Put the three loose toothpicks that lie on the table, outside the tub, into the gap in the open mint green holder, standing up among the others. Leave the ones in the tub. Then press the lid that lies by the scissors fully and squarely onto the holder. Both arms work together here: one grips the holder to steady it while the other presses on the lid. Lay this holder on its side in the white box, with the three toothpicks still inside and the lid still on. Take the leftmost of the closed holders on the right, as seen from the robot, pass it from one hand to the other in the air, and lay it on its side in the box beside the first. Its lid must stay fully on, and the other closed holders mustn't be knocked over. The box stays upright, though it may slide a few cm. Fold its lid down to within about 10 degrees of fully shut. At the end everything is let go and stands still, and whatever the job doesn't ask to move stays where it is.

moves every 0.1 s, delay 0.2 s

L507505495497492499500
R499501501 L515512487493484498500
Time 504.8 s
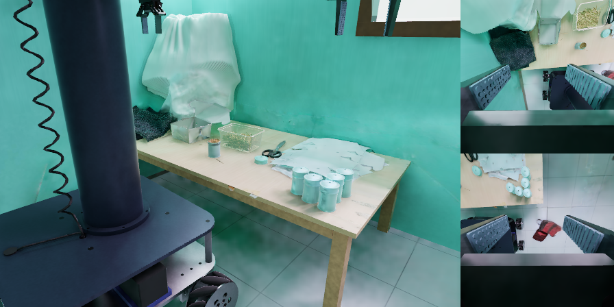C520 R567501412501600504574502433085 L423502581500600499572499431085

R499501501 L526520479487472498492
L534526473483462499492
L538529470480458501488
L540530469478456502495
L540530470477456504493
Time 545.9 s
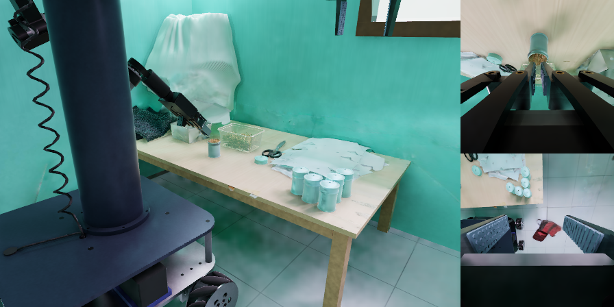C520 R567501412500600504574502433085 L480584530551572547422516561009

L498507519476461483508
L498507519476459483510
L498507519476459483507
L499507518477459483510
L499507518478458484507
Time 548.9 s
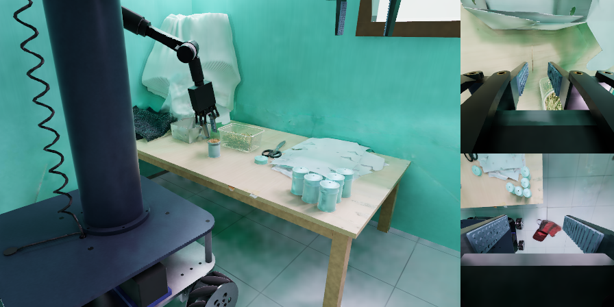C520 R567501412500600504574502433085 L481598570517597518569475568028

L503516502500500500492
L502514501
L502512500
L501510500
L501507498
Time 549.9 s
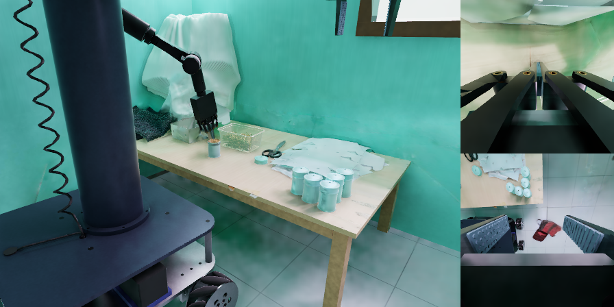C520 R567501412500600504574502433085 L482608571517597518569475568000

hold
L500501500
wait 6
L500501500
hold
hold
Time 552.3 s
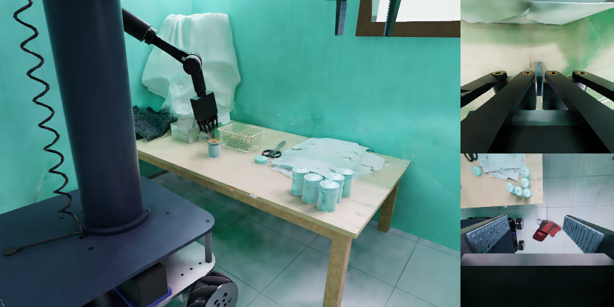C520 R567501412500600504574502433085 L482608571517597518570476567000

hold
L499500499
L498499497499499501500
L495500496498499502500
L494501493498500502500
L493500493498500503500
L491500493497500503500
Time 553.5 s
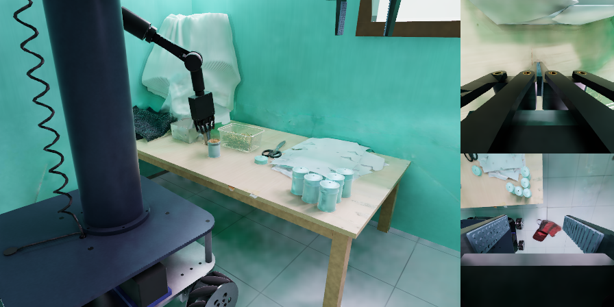C520 R567501412500600504574502433085 L477608566510599511570485569000

L491500492497500503500
L491500492497499503500
L491501491497499503500
L492500492498500503500
L491500492497500503500
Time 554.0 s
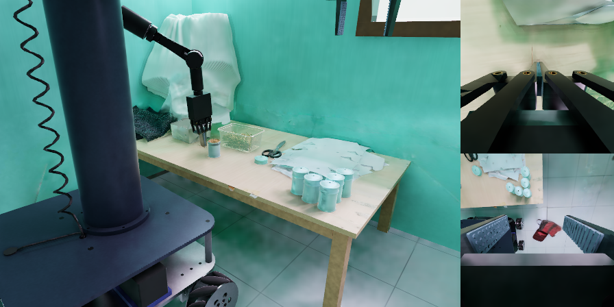C520 R567501412500600504574502433085 L472608561505600506570493571000

L493500494498500502500
L496500496499500502500
L496498497
L497495498
L495495499499500500520
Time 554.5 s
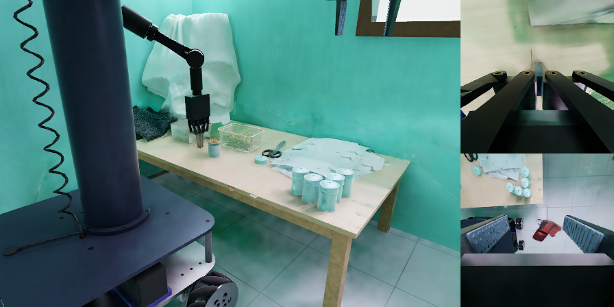C520 R567501412500600504574502433085 L469608558501600502571498570000

L494497499499500501520
L495501500499500501519
L497503499499500500506
L499502500
hold
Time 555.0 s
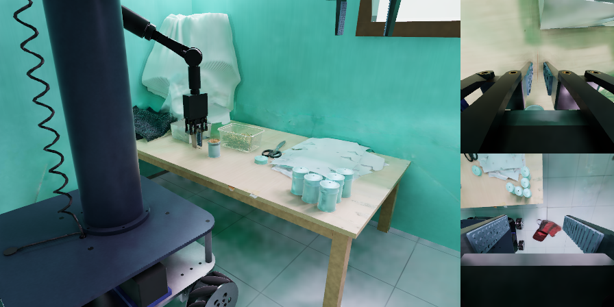C520 R567501412500600504574502433085 L467608557500600501571500570018

hold
hold
hold
L499501499500500500491
L498502499501501500491
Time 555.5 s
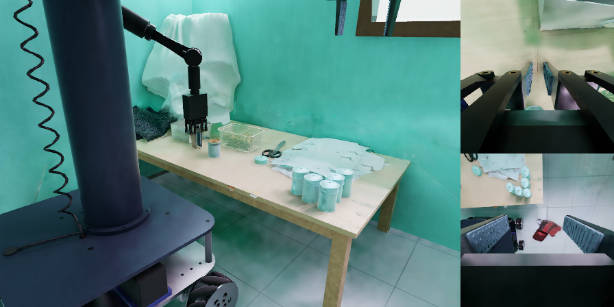C520 R567501412500600504574502433085 L467608557500600500571500570018

L498502500501501501493
hold
hold
hold
hold
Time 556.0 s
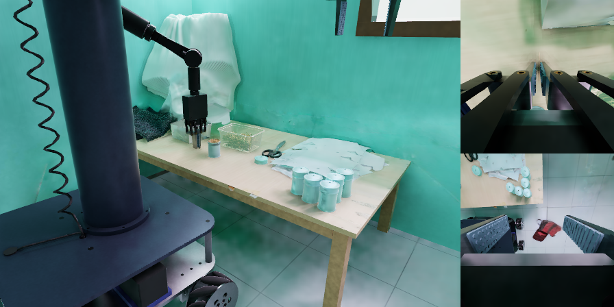C520 R567501412500600504574502433085 L466608557499600501571500570007

hold
L500501500
hold
hold
hold
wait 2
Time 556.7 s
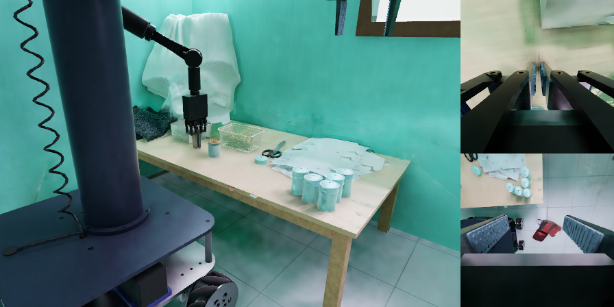C520 R567501412500600504574502433085 L466608557499600501572500569007

L500499500
L500499500500500500493
L500500500500500500493
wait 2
L499500499500504500500
L498501498500507500500
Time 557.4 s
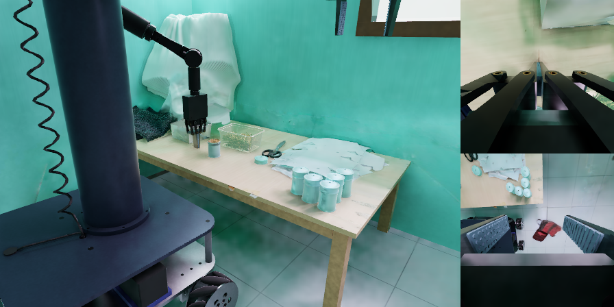C520 R567501412500600504574502433085 L466608557499600501572500569000

L494501495500513500500
L490501493499518500500
L484501491500510500500
L481500488
L479500488
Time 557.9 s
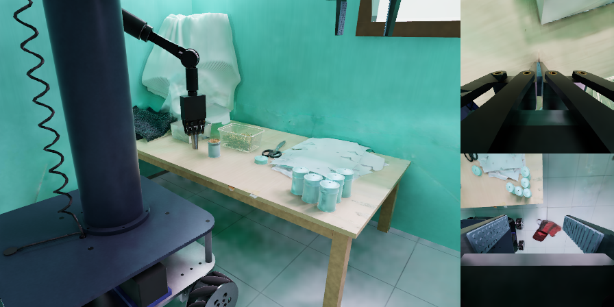C520 R567501412500600504574502433085 L464609554500600501584499554000

L479501487
L479501488
L478501488
L479500487499501500500
L479500488
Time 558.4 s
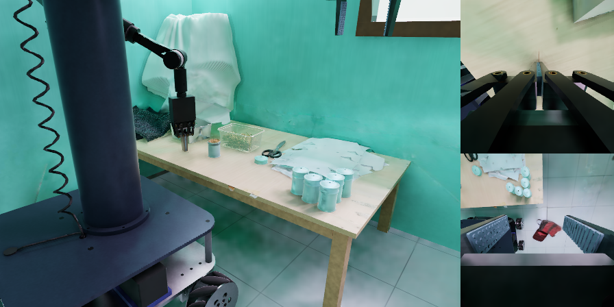C520 R567501412500600504574502433085 L453609546500600502585499553000

L483501490500514500500
L488501492500527500500
L489500493500529500500
L489500493500528500500
L490501494501529500500
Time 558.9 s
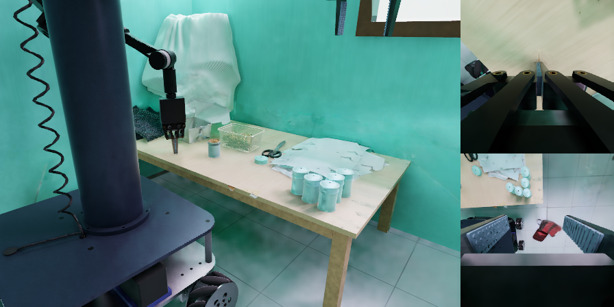C520 R567501412500600504574502433085 L447609541501600501596499529000

L490501493500529500500
L489500493500529501500
L489500493500529501500
L490500492500529500500
L490500493500529500500
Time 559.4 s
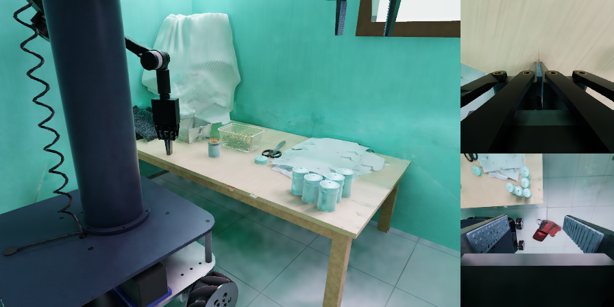C520 R567501412500600504574502433085 L441609536500600501595500468000

L489500492500526500500
L487501490500522500500
L488501491500512500500
L490501492
L495496497501500499514
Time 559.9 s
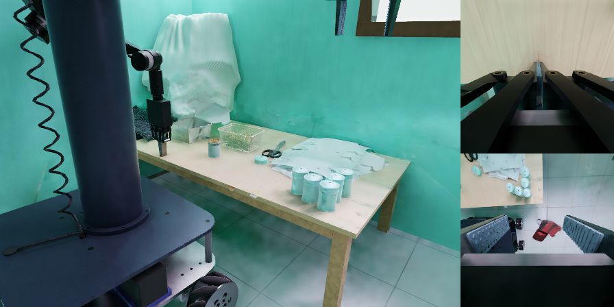C520 R567501412500600504574502433085 L436609532501600502574500433000

L497491499502500499512
L497493500507500495517
L496497499512499490509
L495498497516499486513
L495498496518499484510
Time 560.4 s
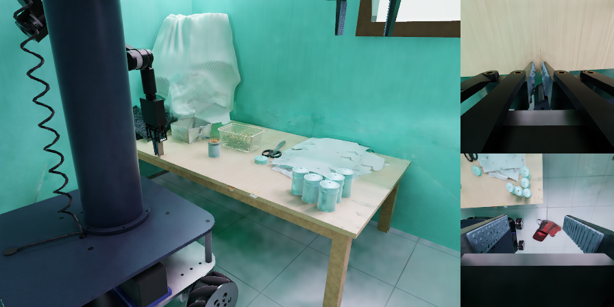C520 R567501412500600504574502433085 L433607531506599509574502433013

L495497494519500483509
L495497494519500483505
L496497492518500484500
L496497491517500485500
L497497491513501489500
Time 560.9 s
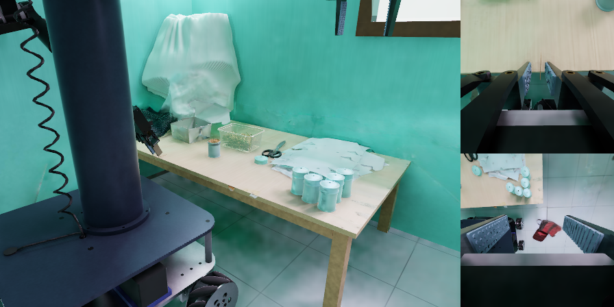C520 R567501412500600504574502433085 L431605529536582544577501436024

L498497492509501492500
L500498496504500496500
hold
hold
hold
